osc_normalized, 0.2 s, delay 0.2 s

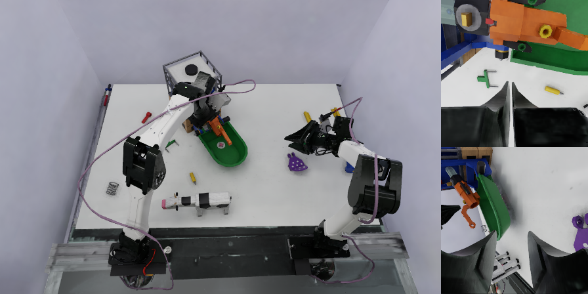R 378 -246 116, 59 64 -50, -21 -48 -85, 39. L 424 102 158, 33 -19 -92, -76 -63 -14, 0. Camera -169 60 981, 52 -3 -86, -3 -100 2

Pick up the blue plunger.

[-0.081, -0.151, -0.019, -0.177, -0.095, -0.044, -0.04, 0.000, 0.000, 0.000, 0.000, 0.000, 0.000, 1.00]
